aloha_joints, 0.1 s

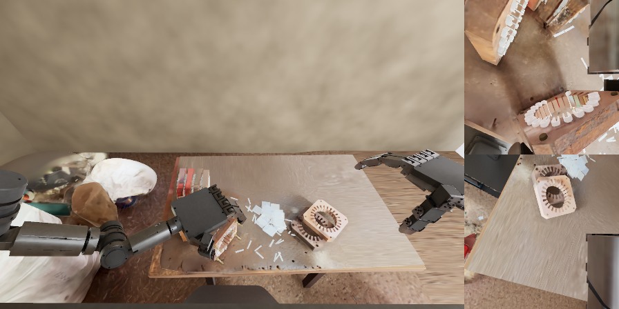R joints 99 -11 63 94 -165 -18 62, 346 -475 260, -9 14 -99, -94 32 13, 162, tips -100 4 163, -213 -171 119, -192 -197 120, -52 -80 41, -34 -101 43. L joints -146 -84 28 63 -99 36 -151, 320 49 107, -4 2 -100, 96 -27 -4, 111, tips -105 22 158, -168 152 141, -140 169 144, -47 84 40, -29 104 40. Torso joints 11. Base. Camera 33 0 758, 72 0 -70, 0 -100 1
[-2.552, -1.458, 0.483, 1.095, -1.721, 0.636, -2.640, 0.66, -0.105, 0.022, 0.158, -0.168, 0.152, 0.141, -0.140, 0.169, 0.144, -0.047, 0.084, 0.040, -0.029, 0.104, 0.040, 1.730, -0.187, 1.099, 1.638, -2.887, -0.314, 1.075, 1.00, -0.100, 0.004, 0.163, -0.213, -0.171, 0.119, -0.192, -0.197, 0.120, -0.052, -0.080, 0.041, -0.034, -0.101, 0.043, 0.011, 0.000, 0.000, 0.000]

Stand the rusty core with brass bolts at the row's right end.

[-2.559, -1.472, 0.479, 1.076, -1.724, 0.621, -2.647, 0.56, -0.104, 0.018, 0.158, -0.164, 0.148, 0.141, -0.136, 0.165, 0.145, -0.047, 0.084, 0.039, -0.029, 0.104, 0.040, 1.730, -0.187, 1.099, 1.638, -2.887, -0.314, 1.075, 1.00, -0.100, 0.004, 0.163, -0.213, -0.171, 0.119, -0.192, -0.197, 0.120, -0.052, -0.080, 0.041, -0.034, -0.101, 0.043, 0.011, 0.000, 0.000, 0.000]
